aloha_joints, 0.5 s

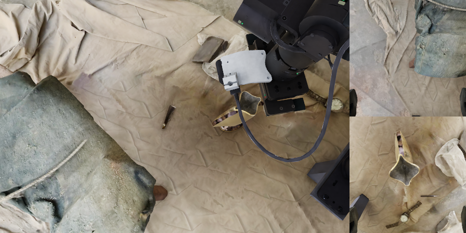R joints 7 87 75 -74 -2 -45, 272 -212 337, 6 4 -100, 79 -61 2, 98. L joints 14 77 98 -84 6 11, 274 301 494, 46 1 -89, 3 -100 0, 98. Camera 268 41 888, 15 -17 -97, -75 -66 0
[0.243, 1.343, 1.704, -1.466, 0.103, 0.193, 1.00, 0.119, 1.526, 1.302, -1.287, -0.032, -0.787, 1.00]

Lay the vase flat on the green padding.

[0.243, 1.343, 1.704, -1.466, 0.103, 0.193, 1.00, 0.148, 1.609, 1.134, -1.099, -0.002, -0.959, 1.00]
